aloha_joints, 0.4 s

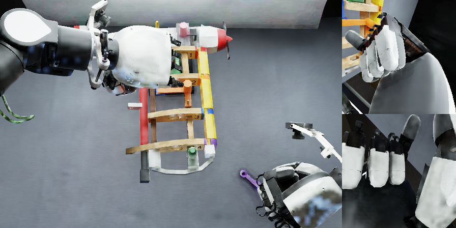R joints -48 -65 84 -98 78 -75, 358 -133 55, 19 19 -96, 71 -70 0, 22, tips 38 96 69, 40 50 74, 25 72 4, 40 72 -9, 54 69 -26. L joints 12 -75 97 110 -58 -4, 514 102 155, -24 -5 -97, 6 -100 4, 20, tips 31 -92 68, 31 -48 68, 17 -69 6, 31 -69 -8, 46 -70 -20. Camera 169 52 745, 44 0 -90, 0 -100 0
[0.201, -1.306, 1.690, 1.914, -1.015, -0.072, 0.21, 0.031, -0.092, 0.068, 0.031, -0.048, 0.068, 0.017, -0.069, 0.006, 0.031, -0.069, -0.008, 0.046, -0.070, -0.020, -0.843, -1.134, 1.472, -1.715, 1.363, -1.309, 0.22, 0.038, 0.096, 0.069, 0.040, 0.050, 0.074, 0.025, 0.072, 0.004, 0.040, 0.072, -0.009, 0.054, 0.069, -0.026]

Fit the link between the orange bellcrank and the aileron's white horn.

[0.201, -1.306, 1.690, 1.914, -1.015, -0.072, 0.27, 0.031, -0.092, 0.068, 0.031, -0.048, 0.068, 0.017, -0.069, 0.006, 0.031, -0.069, -0.008, 0.046, -0.070, -0.020, -0.876, -1.190, 1.531, -1.696, 1.370, -1.349, 0.28, 0.038, 0.096, 0.069, 0.040, 0.051, 0.074, 0.025, 0.072, 0.004, 0.040, 0.072, -0.009, 0.054, 0.069, -0.026]
